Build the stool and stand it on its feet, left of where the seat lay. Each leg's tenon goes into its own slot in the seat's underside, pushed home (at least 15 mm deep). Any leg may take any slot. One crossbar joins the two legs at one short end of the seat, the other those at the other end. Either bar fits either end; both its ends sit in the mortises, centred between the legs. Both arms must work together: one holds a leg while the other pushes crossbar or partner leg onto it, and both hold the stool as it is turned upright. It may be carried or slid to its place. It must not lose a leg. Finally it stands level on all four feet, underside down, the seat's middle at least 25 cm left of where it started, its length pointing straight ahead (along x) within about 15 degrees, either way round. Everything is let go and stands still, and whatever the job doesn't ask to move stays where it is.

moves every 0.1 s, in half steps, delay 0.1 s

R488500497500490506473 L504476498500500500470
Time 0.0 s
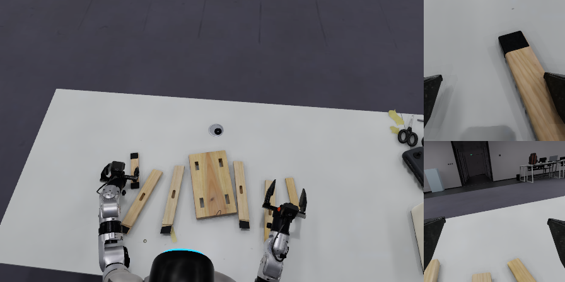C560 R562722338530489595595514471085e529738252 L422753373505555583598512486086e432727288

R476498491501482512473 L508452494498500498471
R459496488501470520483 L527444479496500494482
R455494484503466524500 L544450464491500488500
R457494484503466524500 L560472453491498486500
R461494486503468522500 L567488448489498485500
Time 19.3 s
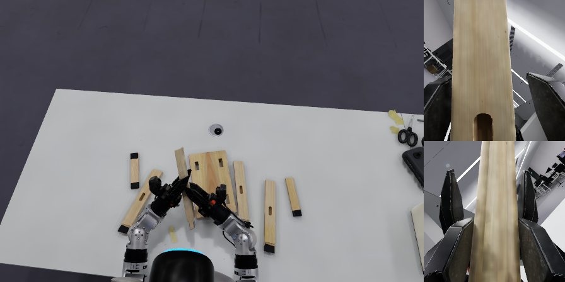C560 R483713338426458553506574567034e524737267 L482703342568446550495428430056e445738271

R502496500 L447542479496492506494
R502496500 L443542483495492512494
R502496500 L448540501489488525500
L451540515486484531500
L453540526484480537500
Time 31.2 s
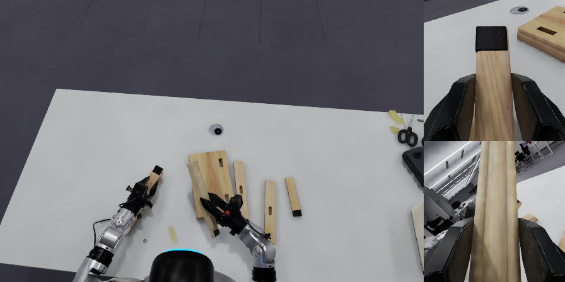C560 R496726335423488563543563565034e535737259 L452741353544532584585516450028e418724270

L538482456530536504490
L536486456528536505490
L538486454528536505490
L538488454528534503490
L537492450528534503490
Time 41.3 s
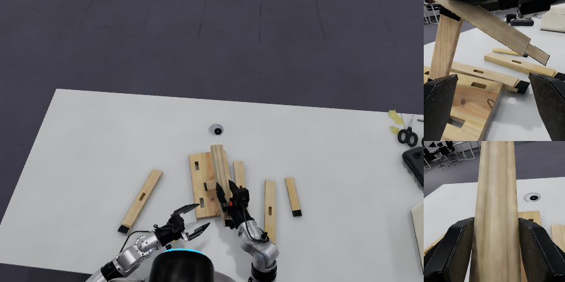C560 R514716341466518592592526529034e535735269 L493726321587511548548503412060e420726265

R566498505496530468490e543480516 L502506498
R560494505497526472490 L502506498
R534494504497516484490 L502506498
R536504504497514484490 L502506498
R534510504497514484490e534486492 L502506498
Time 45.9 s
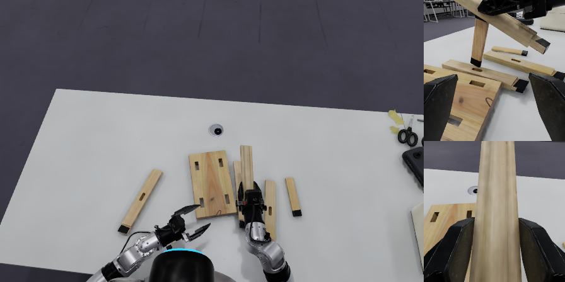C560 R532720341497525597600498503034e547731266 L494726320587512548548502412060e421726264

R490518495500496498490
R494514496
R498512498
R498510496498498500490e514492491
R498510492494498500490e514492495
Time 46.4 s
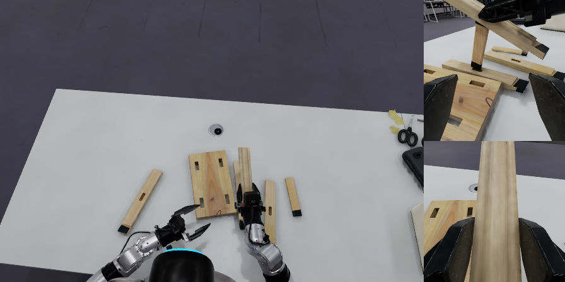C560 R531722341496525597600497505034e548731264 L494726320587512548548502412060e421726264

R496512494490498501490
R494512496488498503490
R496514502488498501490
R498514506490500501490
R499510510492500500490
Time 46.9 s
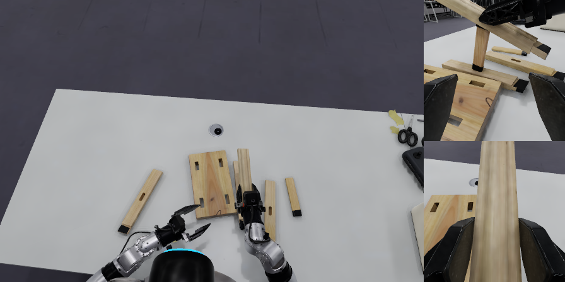C560 R531723341495530595600496506034e549729265 L494726320587512548548502412060e421726264

R499512510492500500490
R496514508494500500490
R496516508
R494516506e508494500
R496512506e508494500
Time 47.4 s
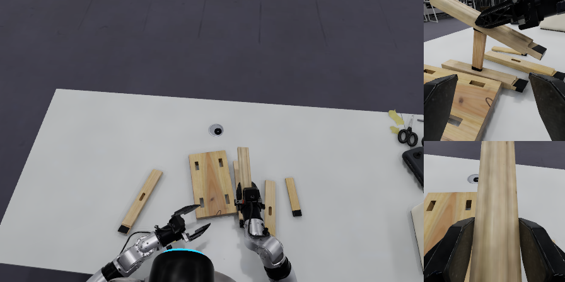C560 R531725343496533594600497505034e549729267 L494726320587512548548502412060e421726264

R496516500494498500490
R496524496490498501490
R496532494488496499490
R496540492484496499490
R495538490484498497490
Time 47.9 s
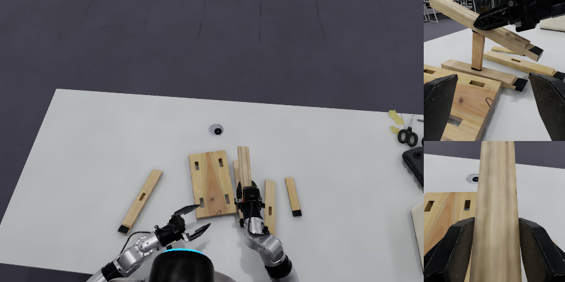C560 R531726344496533594600497505034e550728268 L494726320587512548548502412060e421726264

R495536490486498497490
R495534488486498497490
R495532490488496499490
R498526492488498499490
R496520496488498499490
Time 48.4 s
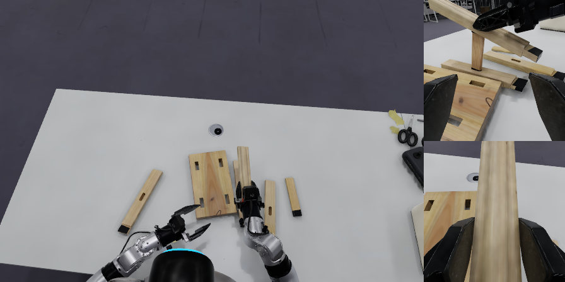C560 R531727344496533594600497505034e550728268 L494726320587512548548502412060e421726264

R498514498488498499490
R498508498488498501490
R498504498490500501490
R498500502492500500490
R498500500
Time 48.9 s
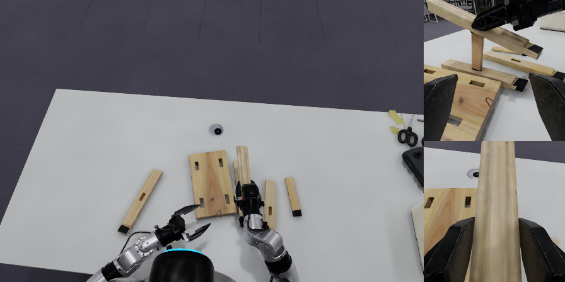C560 R530727345496538592600496506034e549728271 L494726320587512548548502412060e421726264

hold
hold
hold
hold
hold
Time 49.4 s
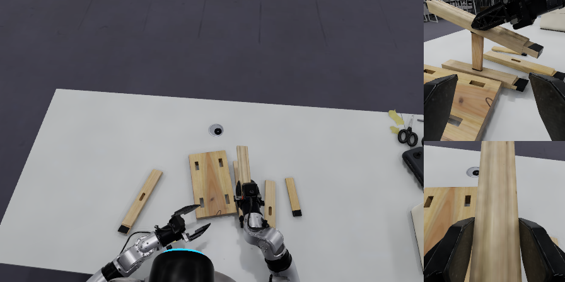C560 R531727345496539592600497506034e549728272 L494726320587512548548502412060e421726264

hold
R498488500
R498474500
R496462500504498496490
R494458502506498492490
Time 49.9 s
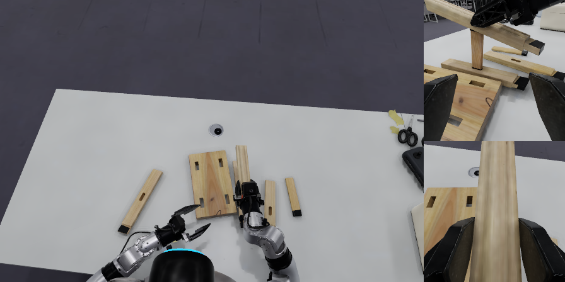C560 R530724345495540592600496507034e549727274 L494726320587512548548502412060e421726264

R488468503509496480490
R484476503512494469490
R480488503516492461490
R478488505518492457490
R476488507520490457490
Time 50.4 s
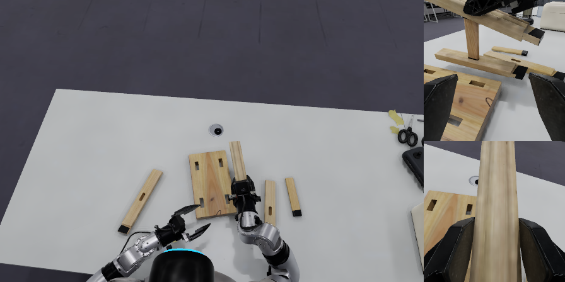C560 R526718345497534594597478511034e549724279 L494726320587512548548502412060e421726264

R474486507520490457490
R478488507520492457490
R474486505520490457490
R478486505520492457490e511472521
R478486505522492457490
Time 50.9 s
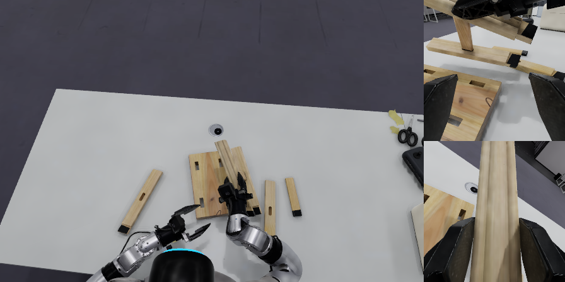C560 R519715346497523597584447515034e550721283 L494726320587512548548502412060e421726264

R480488507522492459490
R480488509520492459490
R491488513522492459490
R497492514522492457490
R507496516522492457490
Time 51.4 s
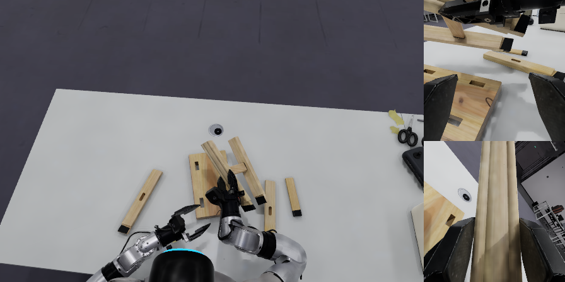C560 R513713347493512599562422514034e551714288 L494726320587512548548502412060e420726265

R501494518524490459490
R505494518524490459490 L483484521490494503500
R505492518524490461490 L466468540482490505500
R507492516522490463490 L455454552474486507500
R505490516520492467490 L453454555472484505500
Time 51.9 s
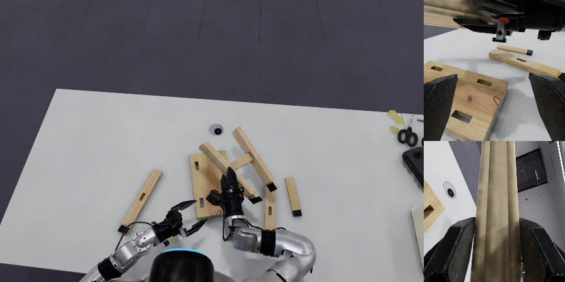C560 R513714350487503599534406507034e555707289 L490723324585517550551499414060e419724268

R503490514520492471490 L455456552472486505500
R503488514521492473490 L453456555472486505500
R507486516520492471490 L451456559472484507500
R505484514521492473490 L453458559472482505500
R505486514520492471490 L467458562474480505500
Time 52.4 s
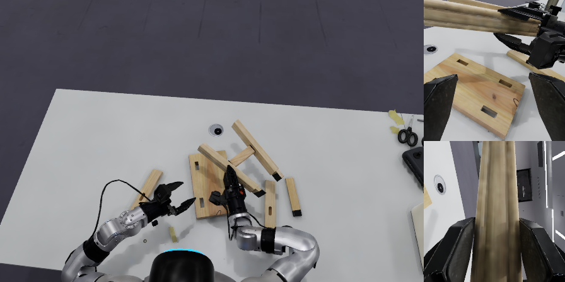C560 R512714352480498598513401500034e556702290 L482714336578531554559487421060e415715279

R503486514520492469490 L478456569474478505500
R505484514520492471490 L485464563478480503500
R505486514521492473490 L501474560478478503500
R505486514521492473490 L515472563480476503500
R503486514520492471490 L526466567482476503500
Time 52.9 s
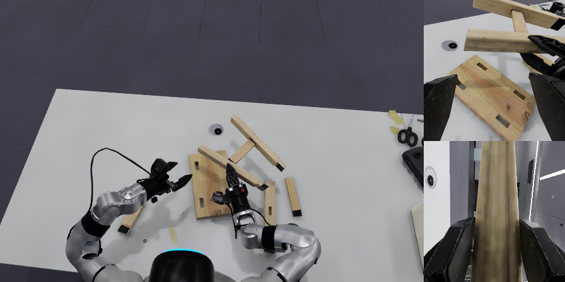C560 R512715353473494596493401492034e556699291 L480705349569542559570480432060e420705293

R503484514520492469490 L531476564484480503500
R505486516520492467490 L541480562488482505500
R505486514520492471490 L541482554492486504500
R505486514520492471490 L548488546496490504500e572490536
R503486514520490471490 L556494539500494502500e574498528
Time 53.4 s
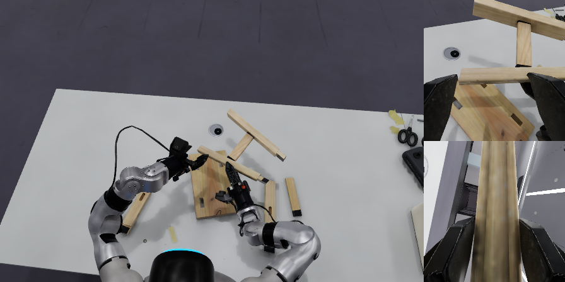C560 R511716355466492594473405482034e555697293 L491700360562549561577476441060e433699306

R501486514520490471490 L562492535504498502500
R501488512517490473490 L548486536508496502500
R501488510515492477490 L546488528508500502500
R501486510515494481490 L539490524508500502500
R503484510515496483490 L531488520506500502500
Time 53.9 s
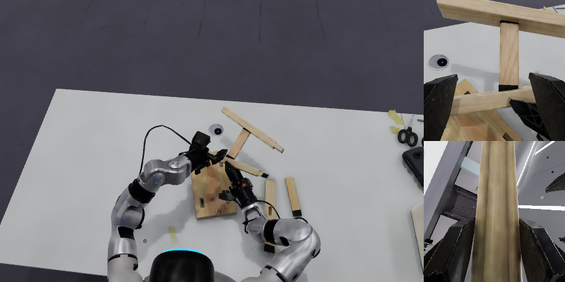C560 R511717356459492591459413473034e554695294 L505702365562550560577478439060e446698310

R501484510513496485490 L527488517
R500482508511496489490 L519486515
R500482508512498491490 L515484513506498498500
R500482506512496491490 L513482511506500498500
R500482508512498491490 L517482511506500500500
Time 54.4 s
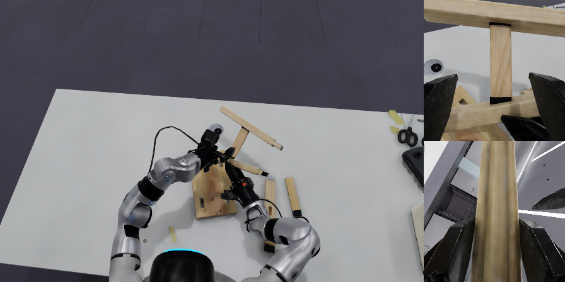C560 R511718357456492590454417470034e554694294 L510703367562550560576480439060e451697311

R502482508512498491490 L517482511
R502482508512498491490 L517484511
R502480508512498493490 L507482510
R500480506510498495490 L502482508
R498480506508498498490 L500480506
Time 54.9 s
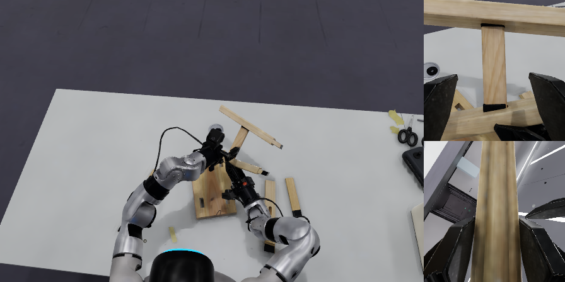C560 R511718357455492589451419468034e554694294 L513703368562551560576481438060e453696311

R498482506508498498490 L500480506
R500482506508498498490 L500480506
R500482506508498498490 L500480506
R500482504510498497490 L500480506
R502480506510500497490 L500484504
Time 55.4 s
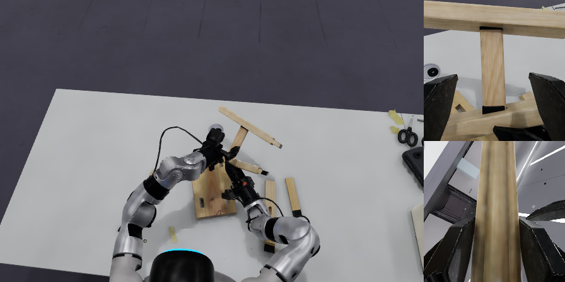C560 R511718357455493589451419468034e553694295 L513702368562550561576481438060e454695311

R500480506510500497490 L500490502
R500482506510500497490 L500494502
R500482506508500498490 L498494502
R502482506508500498490 L498494502
R504482506508500498490 L500494500
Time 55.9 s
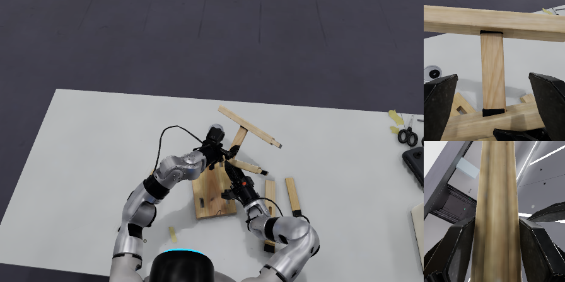C560 R511718357455492589451419468034e553694295 L513702368562549561576481438060e454695311

R502480506510500497490 L500494502
R502480504510500497490 L500494502
R502480504510500497490 L500494502
R502482504508498498490 L500494500
R502482506508498498490 L500494500
R500482506508498498490 L500494500
R500480506510498497490 L500494500
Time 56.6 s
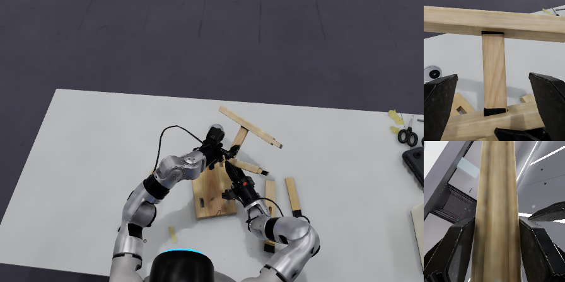C560 R511719357455493589451419468034e553694295 L513702368562549561576481438060e454695311

R500480506510500497490 L500494500
R500480504510500497490 L500494500
R500480504510498497490 L500496500
R500480504508498498490
R500482506508498498490
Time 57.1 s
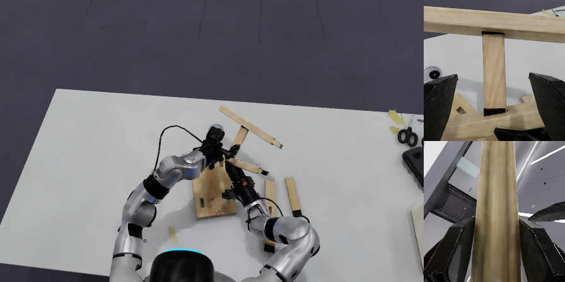C560 R511718357455492589450419468034e553694295 L513701368562549561576481438060e454695311

R500480506508500498490
R500480506510500497490
R500480504508500498490
R500480506510498497490
R500482506508498498490
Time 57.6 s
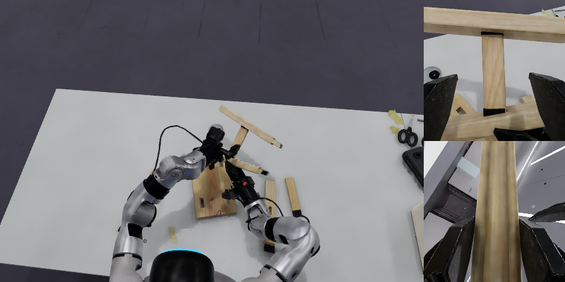C560 R511718357455493589450419468034e553694295 L513701368562549561576481438060e454695311

R502482506510498497490
R500480504510498499490
R500480504510500499490
R500482504508500498490
R502482506508500498490
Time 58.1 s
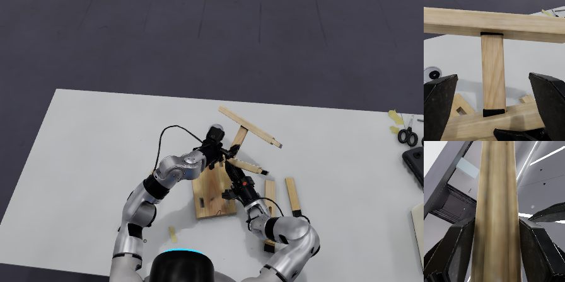C560 R511718357455492589450420468034e553694295 L513701368562549562576481438060e454694311

R502482506508500498490
R502482506508500498490
R500482506508500498490
R502482506508500498490 L508510508498502500500
R502480506510500497490 L517522515494504500500
R500480506510498499490 L525538525492502502500
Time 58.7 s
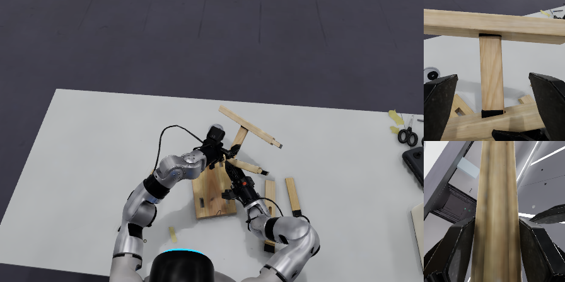C560 R511719357455493589450419468034e553694295 L514701369563549560575480437060e455694311

R502480506510498497490 L523544525490502503500
R500480504508498500490 L515538521494500502500
R500482504508500500490 L509532522496498502500
R502480506508500498490 L511526517
R502480506510500497490 L513522515498500504500
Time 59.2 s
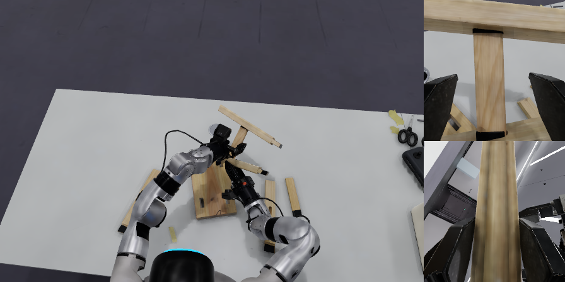C560 R511718357455493589450419468034e553694295 L519707373564551557574477437060e461692311

R502482506508500498490 L505520514
R502482506510500497490 L505520514
R500482506508500498490 L503518514
R500482506508500498490 L505516514
R500482504508498500490 L501516514
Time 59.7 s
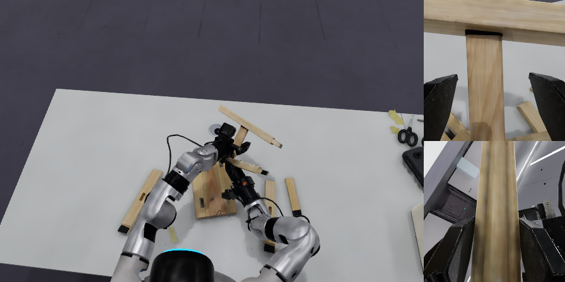C560 R511718357455493589450419468034e553694295 L523709375565552556574476437060e468688309

R502480504510498497490 L499518512
R500480506510498499490 L491516511500498504460
R502482506508500498490 L490510509500498504460
R502482506508500498490 L492506506500500506460
R500482504508500498490 L500504500500502504472
